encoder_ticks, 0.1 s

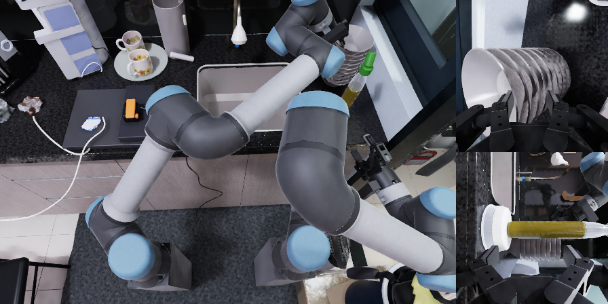R joints -288 -105 134 -32 -33 -268, 292 -452 103, 96 27 -2, 2 1 100, 85. L joints -231 -42 35 -118 -105 110, 638 -421 185, 15 -60 -79, -19 76 -61, 44. Camera -112 -9 835, 48 -3 -88, -4 -100 1
-1231,856,3576,1686,1668,-1004,85,-580,1570,2449,702,854,3302,44

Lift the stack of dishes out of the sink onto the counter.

-1231,856,3576,1686,1668,-1004,85,-579,1569,2450,701,854,3303,45
